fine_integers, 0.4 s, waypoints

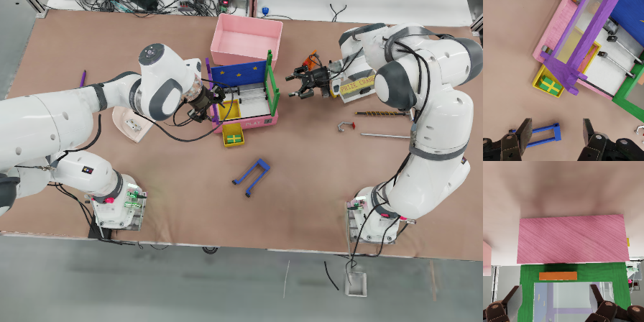R 475 -164 125, -16 92 -35, -99 -17 0, 76. L 254 120 267, 10 -35 -93, 68 -66 32, 59. Camera -207 10 1090, 32 1 -95, 5 -100 1
47459,-16357,12515,-16170,13594,11133,7646,25422,12013,26711,25693,10331,-616,5880

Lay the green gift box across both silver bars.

47577,-16486,12506,-16138,13605,11140,7617,23490,7730,16447,29550,5516,3609,6439
